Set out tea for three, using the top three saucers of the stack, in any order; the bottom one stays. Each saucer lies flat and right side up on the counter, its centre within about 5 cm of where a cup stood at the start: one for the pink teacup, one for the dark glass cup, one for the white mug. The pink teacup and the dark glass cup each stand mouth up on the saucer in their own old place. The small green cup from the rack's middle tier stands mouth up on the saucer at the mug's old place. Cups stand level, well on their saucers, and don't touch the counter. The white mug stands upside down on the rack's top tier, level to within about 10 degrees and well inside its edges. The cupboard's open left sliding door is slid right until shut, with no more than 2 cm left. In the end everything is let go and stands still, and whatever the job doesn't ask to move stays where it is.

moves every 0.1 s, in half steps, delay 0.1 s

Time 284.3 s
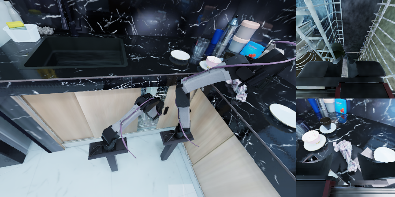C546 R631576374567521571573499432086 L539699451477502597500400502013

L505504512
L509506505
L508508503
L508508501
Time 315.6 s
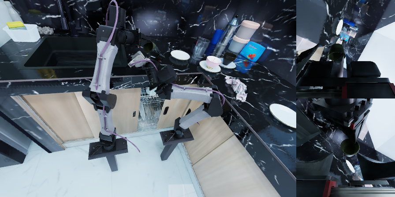C546 R508574411468457585562423485086 L504562413563530572497409541006

R499460514505494512500
R499462514503496510500
R499460514503496510500
R501462510503496510500
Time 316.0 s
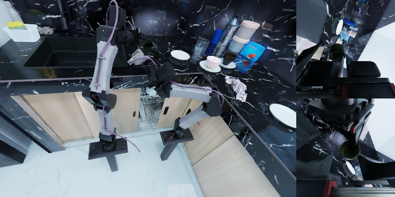C546 R507573413468457584563424485086 L504562413563530572497409541006

R505464506505496510500
R504468504505496510500
R506468503503496510500
R506470503503496510500
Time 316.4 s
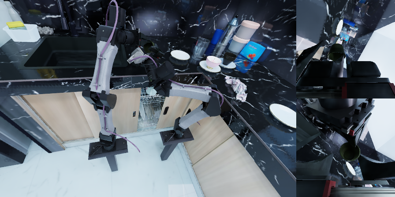C546 R507572414468457584563424485086 L504562413563530572497409541006

R506468503503496510500
R504476502503498508500
R502486500
R500496500
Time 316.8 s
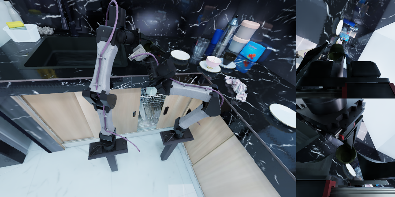C546 R507569414468455583566427485086 L504562413563530572497409541006

hold
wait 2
R502498502500500500493
R502498504500500500493
R502496504500500500488
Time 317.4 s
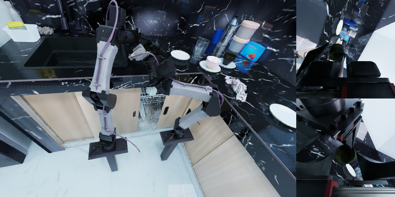C546 R507569414468454583567427485082 L504562413563530572497409541006

R502496502500500500492
R502498502500500500495
hold
R502500500500498498493
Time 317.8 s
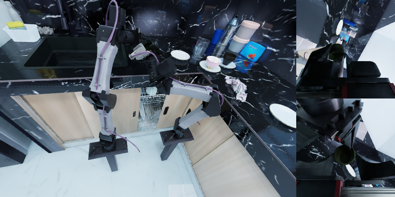C546 R508568415469454583567427485073 L504562413563530572497409541006

R500500500500498498493
R502498498500500500486
R506496497502500502486
R504498498500500502486
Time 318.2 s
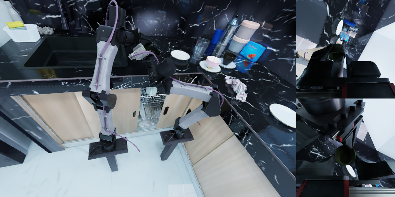C546 R507568415468455583566426485062 L504563413562531572497409542006

R504500498500500500486
R504500498500500500493
R504498498500500500493
R504498498500500500493
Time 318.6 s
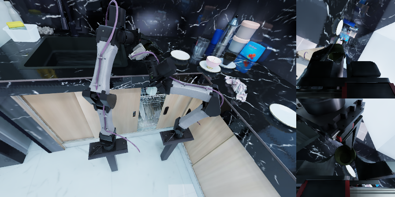C546 R507568415468455583566426485061 L504563413562531572497409542006

R504500498
R504500498
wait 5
L500500500500500500516
L500500500500500500516
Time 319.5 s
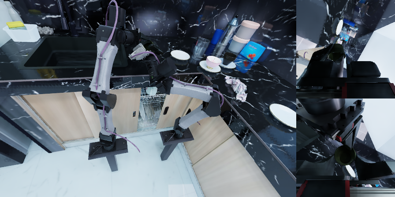C546 R508568415468455583566426485061 L504562413563530572497409542007

L498502500500498500512
R492510505 L498502500
R484514505 L498502502
R484514505
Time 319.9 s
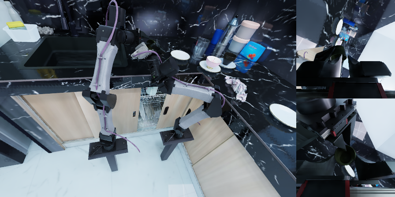C546 R510566414469453583567428485061 L504562413563530572497409541020

R486514505 L494500499
R490512505 L490500497
R494508503 L477496490
R496504502 L467494487
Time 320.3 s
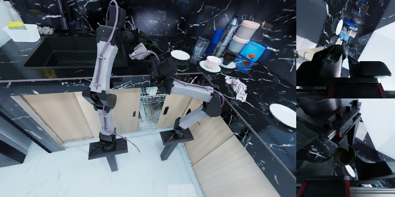C546 R508567415468454583566427485061 L504562413563530572496409542020

R498504502 L460494486
L464490483506504501500
L466488483506504501500
L474490482506504501500
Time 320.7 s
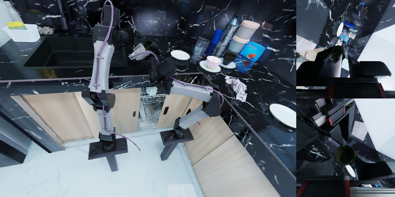C546 R508568415468455583566426485061 L498563414561532573495410543020

L482488482506506501500
L484488481506506501500
L484490483506506501500
L485490485506506501500
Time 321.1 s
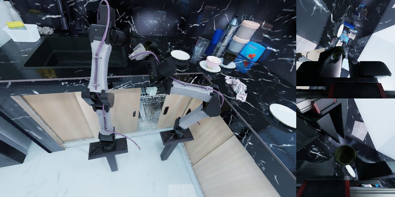C546 R508568415468455583566426485061 L494563413561532573495410543020

L487492487504506502500
L493492487504504502500
L499490490506504501500
L499494494
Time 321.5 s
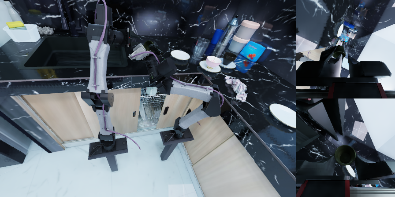C546 R508568415468455583566426485061 L492563412561531572496410543020

L499496494
L499496494
L499496494
L500496496
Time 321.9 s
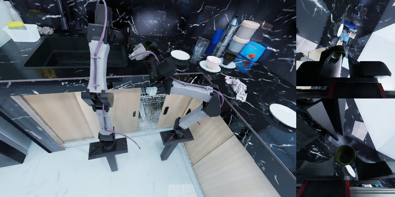C546 R508568415468455583566426485061 L492563412562531572496409542020

L500496496
L500496498
L500496498
L500496498
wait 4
